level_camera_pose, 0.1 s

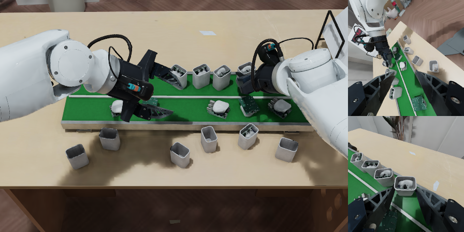R 167 788 669, -34 70 63, 88 0 48, 42. L -21 691 524, 73 67 15, -40 59 -70, 50. Camera 869, -2 82 57, 100 2 0
R542697417466570563588500548042 L495673381573567515460559430050

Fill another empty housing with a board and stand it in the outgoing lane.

R541699417466570563588500547000 L494673381573566517459562434051
